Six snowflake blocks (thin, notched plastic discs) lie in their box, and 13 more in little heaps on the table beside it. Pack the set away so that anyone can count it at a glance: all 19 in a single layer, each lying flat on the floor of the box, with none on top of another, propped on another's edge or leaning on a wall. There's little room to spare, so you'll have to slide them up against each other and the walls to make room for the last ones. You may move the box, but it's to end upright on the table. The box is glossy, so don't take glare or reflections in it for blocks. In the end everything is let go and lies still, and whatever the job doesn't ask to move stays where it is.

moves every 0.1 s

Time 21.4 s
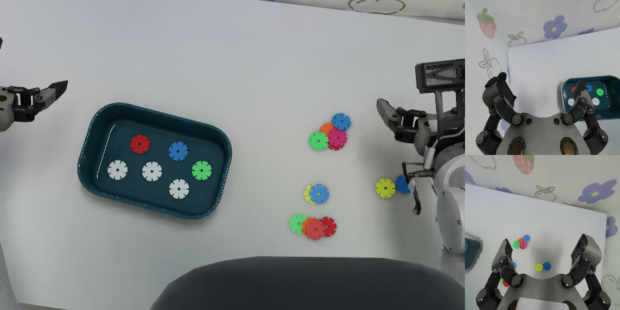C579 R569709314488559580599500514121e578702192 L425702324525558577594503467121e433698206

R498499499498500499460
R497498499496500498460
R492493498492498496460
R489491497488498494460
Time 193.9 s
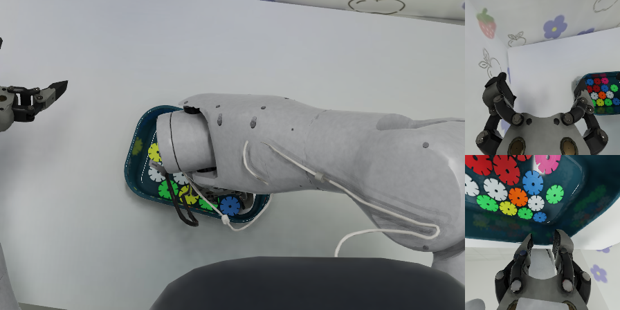C579 R500737279510598484598492518040e547623267 L425702324525558577594503467121e433698206

R524475523501498502500e524478504
R526486522501498502500
R531495521501498501500
R531499521
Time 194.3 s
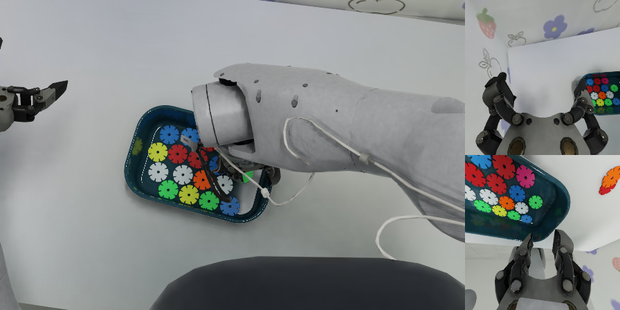C579 R510732287508599486598495521040e555616268 L425702324525558577594503467121e433698206

R532500522501499500500
R531500522501498501500
R531499522
R532500521500499500500
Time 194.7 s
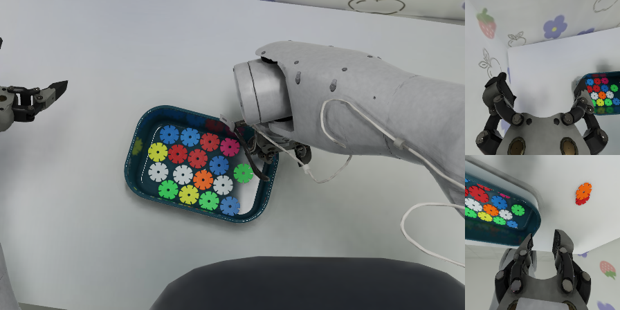C579 R521732294507599486597497524040e562615268 L425702324525558577594503467121e433698206

R531501523501498501500e521504502
R531502523e522506503
R528508520500500502500
R527512520500499501500
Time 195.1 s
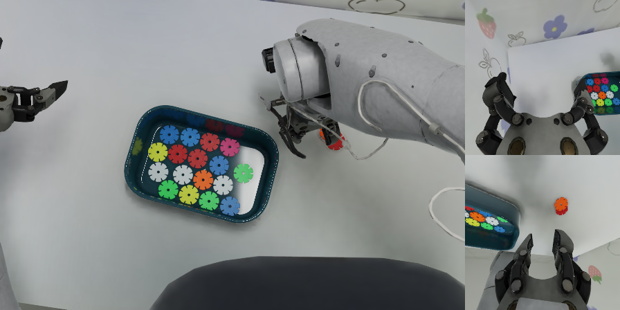C579 R533733303505599488596498527040e569618269 L425702324525558577594503467121e433698206

R525518516500499500500
R519521513500498501500
R514522508
R511520506
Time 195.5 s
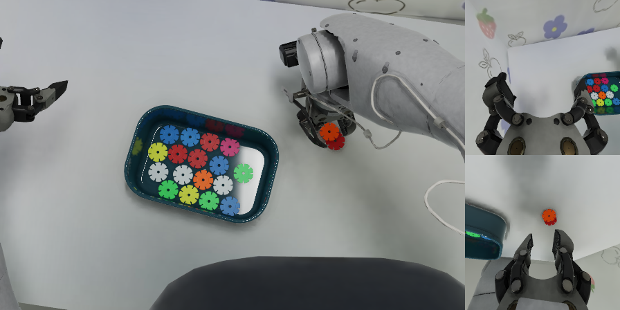C579 R540741307504599488596500529040e570624270 L425702324525558577594503467121e433698206

R508517504501499500500
R506514504e505514501
R505511502e505513501
R502510501
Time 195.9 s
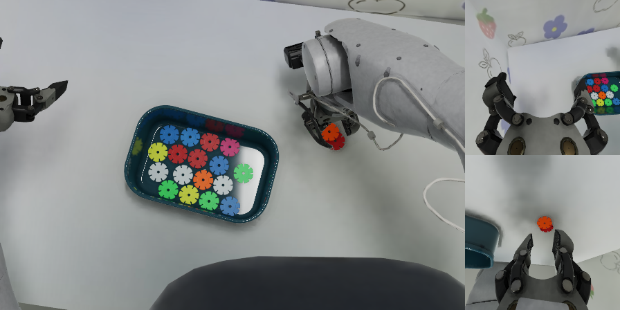C579 R542746309505599489595499530040e572628270 L425702324525558577594503467121e433698206

R502509501
R502507502
R501504501
R501505500
